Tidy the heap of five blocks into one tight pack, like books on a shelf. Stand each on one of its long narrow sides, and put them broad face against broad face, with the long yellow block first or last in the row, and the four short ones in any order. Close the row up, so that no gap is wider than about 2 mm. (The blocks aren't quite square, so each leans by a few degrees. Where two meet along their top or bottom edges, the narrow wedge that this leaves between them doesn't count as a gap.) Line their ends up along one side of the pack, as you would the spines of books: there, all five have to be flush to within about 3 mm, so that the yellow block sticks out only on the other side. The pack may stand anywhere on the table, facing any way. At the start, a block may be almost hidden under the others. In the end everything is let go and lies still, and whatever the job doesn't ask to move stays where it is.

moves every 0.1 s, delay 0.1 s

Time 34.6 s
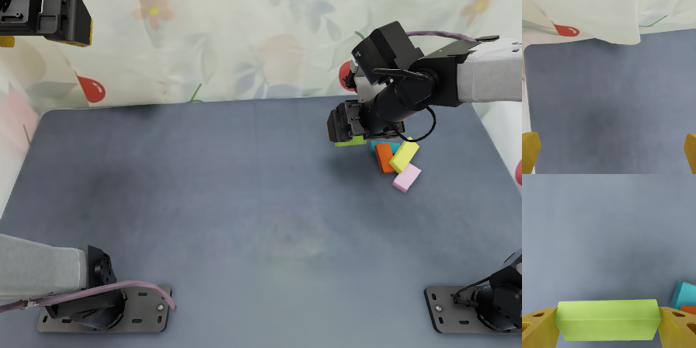C556 R544618354482587546598509520061 L428563347502588548600499498094

R483504502528500500490
R483505503528500500490
R483505503529500500490
R483508503530500498490
R484516501528501495490
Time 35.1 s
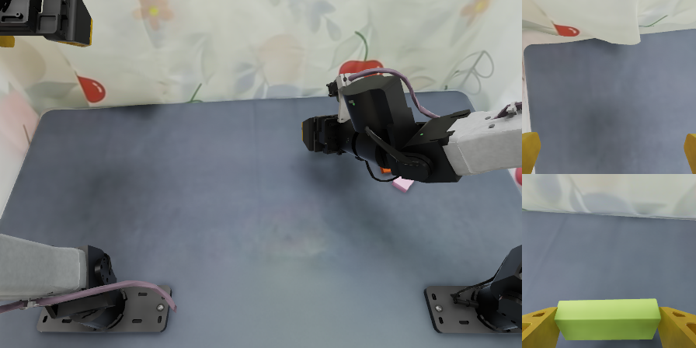C556 R530614356468551580595513529061 L428563347502588548600499498094

R488529503524501492490
R489534507521502491490
R496542511511502488505
R499547513503502487500
R500530511501502491500
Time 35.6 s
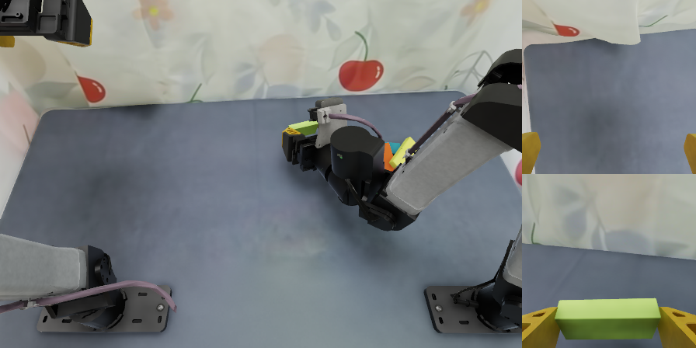C556 R522621359466523591594505534061 L428563347502588548600499498094

R498514510501501495500
R499505509501502498500
R499504509
R500504508
R500505508
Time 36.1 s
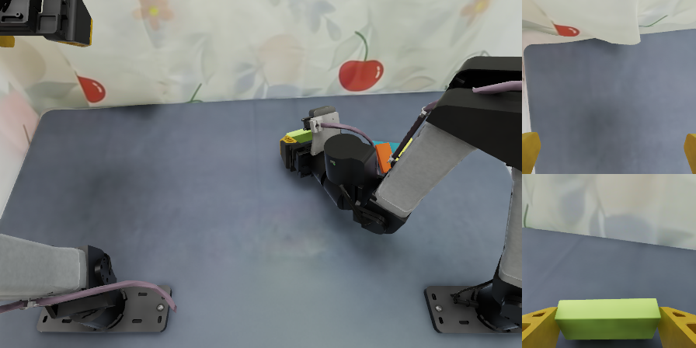C556 R521625359467524591594501534061 L428563347502588548600499498094

R502505506
R502504504
R502502502
hold
hold
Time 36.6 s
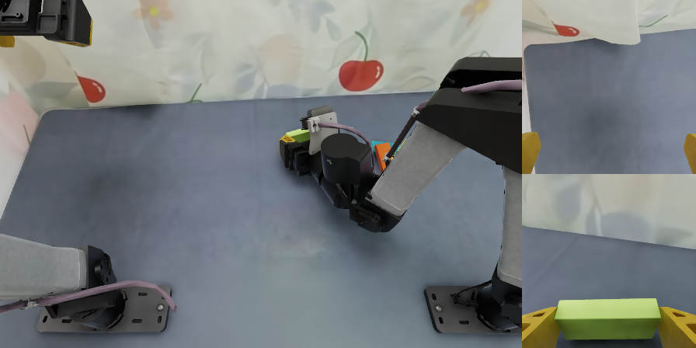C556 R522626361468524592595500533061 L428563347502588548600499498094

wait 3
R499502505
R497505509500501500500
R497507508499501499490
R497508505
R499506502499500500505
